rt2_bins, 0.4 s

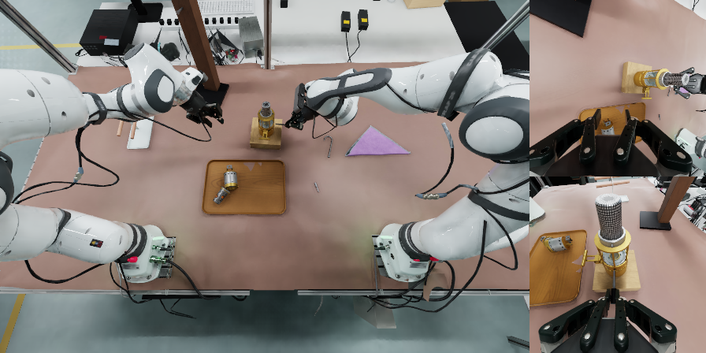R 505 -86 123, 6 57 -82, 99 -12 0, 12. L 445 220 225, 0 -40 -91, 1 -91 40, 52. Camera -53 17 935, 35 1 -94, -1 -100 -1

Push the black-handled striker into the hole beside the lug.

0 128 130 128 128 128 128 254 128 128 128 128 128 128 105
